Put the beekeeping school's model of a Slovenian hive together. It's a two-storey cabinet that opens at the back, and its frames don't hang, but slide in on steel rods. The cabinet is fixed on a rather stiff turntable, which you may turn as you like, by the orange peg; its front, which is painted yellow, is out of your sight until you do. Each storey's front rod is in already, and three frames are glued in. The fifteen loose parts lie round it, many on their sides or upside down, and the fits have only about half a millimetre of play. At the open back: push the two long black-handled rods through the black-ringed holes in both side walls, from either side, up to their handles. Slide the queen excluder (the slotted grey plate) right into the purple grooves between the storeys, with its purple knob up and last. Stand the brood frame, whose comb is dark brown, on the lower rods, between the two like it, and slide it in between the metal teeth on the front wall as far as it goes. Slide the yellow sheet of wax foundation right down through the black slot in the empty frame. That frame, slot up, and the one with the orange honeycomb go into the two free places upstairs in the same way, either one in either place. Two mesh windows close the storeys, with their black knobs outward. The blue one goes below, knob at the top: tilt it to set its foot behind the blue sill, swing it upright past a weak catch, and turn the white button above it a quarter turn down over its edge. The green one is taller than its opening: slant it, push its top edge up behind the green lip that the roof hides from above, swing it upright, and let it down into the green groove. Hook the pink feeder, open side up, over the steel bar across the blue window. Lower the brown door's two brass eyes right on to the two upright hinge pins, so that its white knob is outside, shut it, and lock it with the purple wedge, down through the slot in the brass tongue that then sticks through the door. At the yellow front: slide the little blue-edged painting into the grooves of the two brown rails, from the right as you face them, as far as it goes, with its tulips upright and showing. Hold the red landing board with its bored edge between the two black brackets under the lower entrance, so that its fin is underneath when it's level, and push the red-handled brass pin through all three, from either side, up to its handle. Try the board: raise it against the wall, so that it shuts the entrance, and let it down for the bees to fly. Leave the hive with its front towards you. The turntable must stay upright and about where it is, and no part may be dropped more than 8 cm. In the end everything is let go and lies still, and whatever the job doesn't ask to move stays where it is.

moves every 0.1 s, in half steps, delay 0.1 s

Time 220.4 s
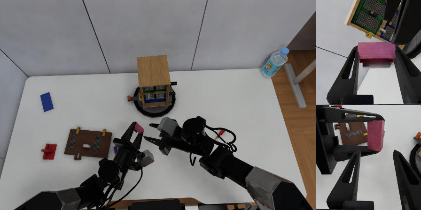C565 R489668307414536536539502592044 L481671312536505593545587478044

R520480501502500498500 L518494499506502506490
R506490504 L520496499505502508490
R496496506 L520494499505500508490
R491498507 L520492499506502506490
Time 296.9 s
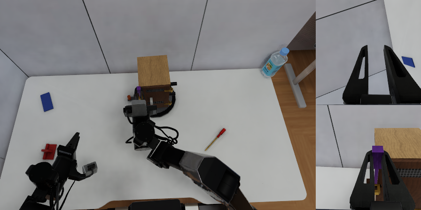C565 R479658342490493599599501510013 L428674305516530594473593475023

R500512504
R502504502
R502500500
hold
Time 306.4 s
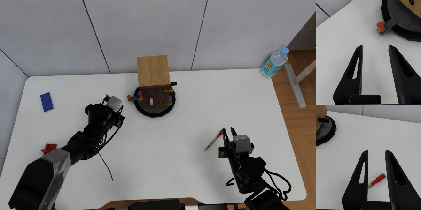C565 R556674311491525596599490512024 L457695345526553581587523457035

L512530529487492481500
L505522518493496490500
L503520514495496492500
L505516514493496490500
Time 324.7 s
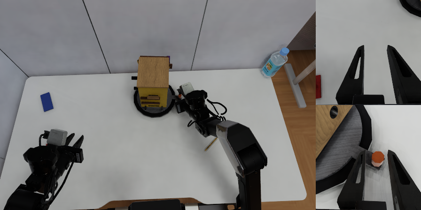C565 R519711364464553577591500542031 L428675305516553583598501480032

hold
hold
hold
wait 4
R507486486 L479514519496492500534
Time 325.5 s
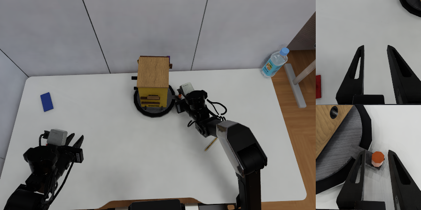C565 R519711364464553577591500542031 L428675305516553583598501480032

R512474473 L460526535494486500534
R514460467 L447538549492484499520
R509472481 L466530532492490501500
R514474477 L464530534492490501500
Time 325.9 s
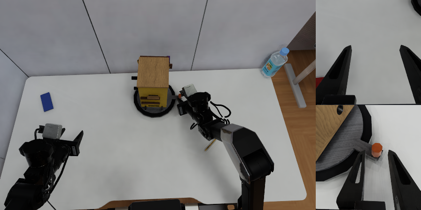C565 R522705358464553577591500542031 L420679312509556583599500489065

R520472467498502500500 L457532541494488500500
R525460460 L447534551494484500500
R531454456502504502500 L447540551490484499500
R539460448502506502500 L447540551490484499500
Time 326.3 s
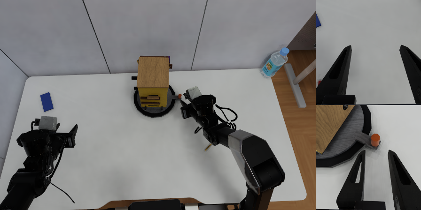C565 R525700352465553577591501541031 L412683319503557582600499497065

R544466445500506500500 L447540551492486497500
R528476464 L466530532494490498500
R528474464500506500500 L466532532494490500500
R535474454500506500500 L457532539494488500500
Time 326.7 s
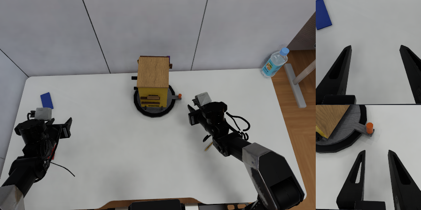C565 R532695343467554578592501538031 L404687326497560580600499504065

R542464445500506500500 L447536549492484499500
R528470466 L464532532492488499500
R528474464 L466532532492490497500
R535474454500506500500 L457532539494488498500
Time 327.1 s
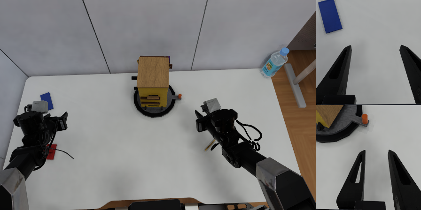C565 R538690335469554579593501536031 L397692333492563578599498512065

R542464445500506500500 L447536549494484500500
R526470466 L464534532492490499500
R528474464502504502500 L466534532492490497500
R533476452500506500500 L457534537494486498500
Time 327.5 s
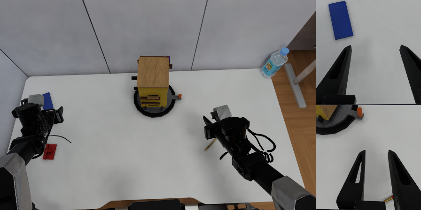C565 R545684325472554579595501533031 L388696341485565575598498521065

R540464442 L447536547494484500500
R526470466 L464536530492490499500
R528474466502504502500 L466536530492490497500
R533474456498506500500 L457536537492488497500
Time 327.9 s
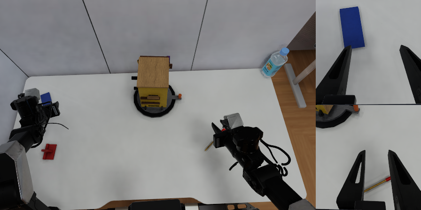C565 R550680318474554580595501530031 L382700347481567572596498527065

R537462450 L451534543494486500500
R526466466 L464536530494490500500
R513480487 L472534524494492500500
R502494498 L473528522494492498500
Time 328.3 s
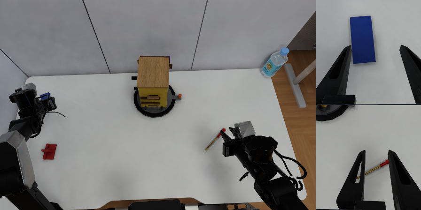C565 R555675310476554581596501528031 L374704354476568569594499534065

L473524522496492498500
L477522519496492500500
L483522513496494500500
L487518511
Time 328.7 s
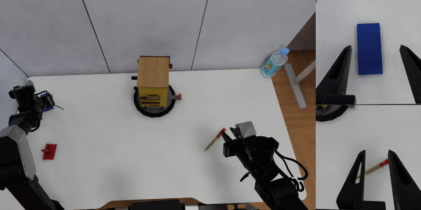C565 R555675311476554581596501528031 L370706358473569567593499538065

L485516509496496500500
L487514509496496500500
L487514509498496498500
L487514509498496498500
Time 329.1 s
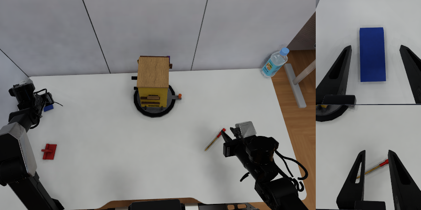C565 R555675311476554581596501528031 L368707359472570566592500539065

L492512505
L496510502
L498508500
L500506500
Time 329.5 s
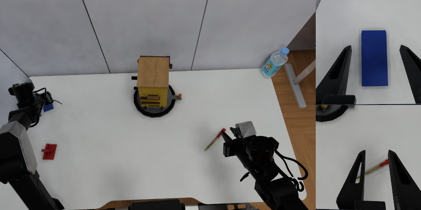C565 R555675311476554581596501528031 L367708360472570565592499540065

L500506500
L498506500
L500504500
L500502500
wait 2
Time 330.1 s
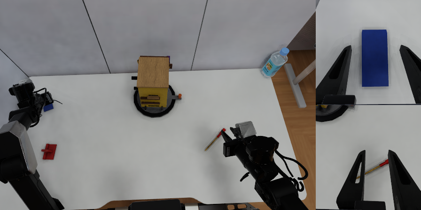C565 R555675311476554581596501528031 L367709360471571565591499541064

L495516514500498500493
L488532527500498502493
L488542525
L493542516
L498534506
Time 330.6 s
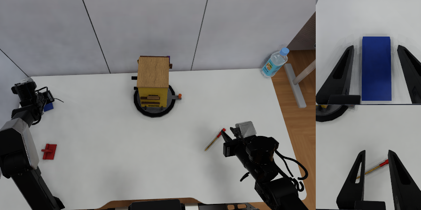C565 R555675311476554581596501528031 L365715364471571564591500542059

L502528502498502500500
L502518498
L502510498
L502506498498500500460
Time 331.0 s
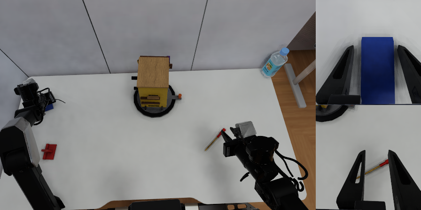C565 R555675311476554581596501528031 L365717364470570564591500542059

L502504498498500500460
L502504498500502500460
L502506498498502500460
L502504498498500500460
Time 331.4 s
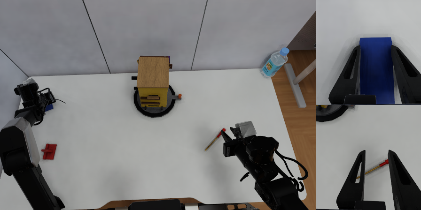C565 R555675311476554581596501528031 L365717364470570565591500542041

L500504498498500498460
L500488500502500500490
L500472502
L502460500
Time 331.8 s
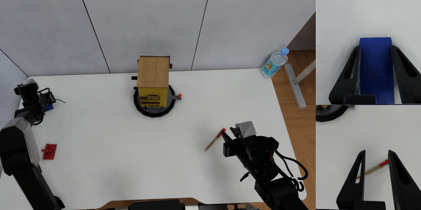C565 R555675311476554581596501528031 L365717364470571564591500542041

L500454498
L500458504
L498468506
L500482504
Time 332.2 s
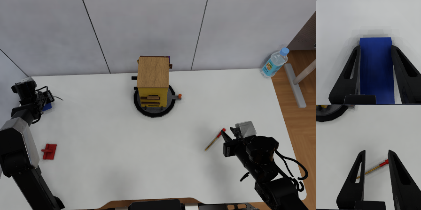C565 R555675311476554581596501528031 L365713364471572563591500542041

L500486502
L500486504
L498486504
L500488502
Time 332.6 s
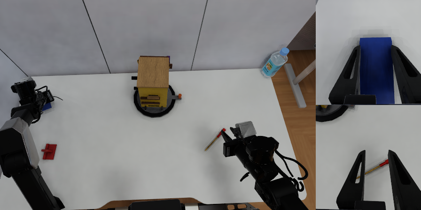C565 R555675311476554581596501528031 L365712364471571564591500542041

L500492502
L500496500
hold
hold
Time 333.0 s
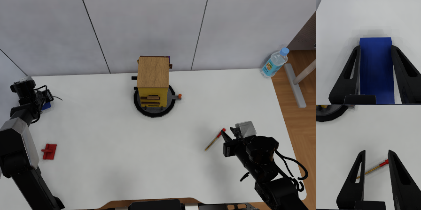C565 R555675311476554581596501528031 L366711364471571564591499542041

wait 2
L525486492501502488490
L549470481499502478490
L545464479501500482490
L554470477501502480490
L564482470500502474490
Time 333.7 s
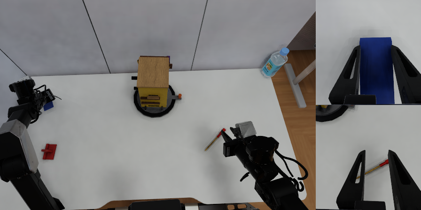C565 R555675311476554581596501528031 L373706360481573565590487542041

L562486470500500476490
L564484470498500476490
L568484466498502472490
L562484470498502474490
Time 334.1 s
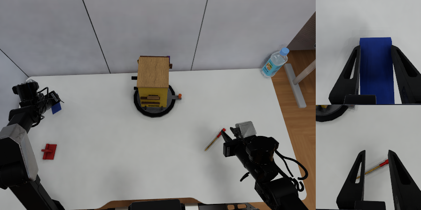C565 R555675311476554581596501528031 L386704355495577564586470542041

L562486468496500476490
L568484468494500474490
L564486470494502476490
L562486470494502476490
